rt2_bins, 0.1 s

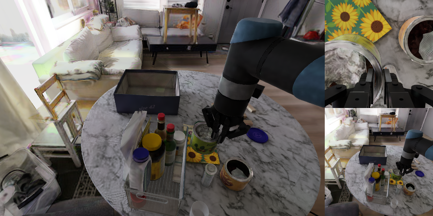R 486 60 170, 0 0 -100, -99 -14 0, 9. Camera 349 394 518, 60 -51 -62, -63 -78 3

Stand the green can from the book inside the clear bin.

0 116 135 136 128 128 141 255
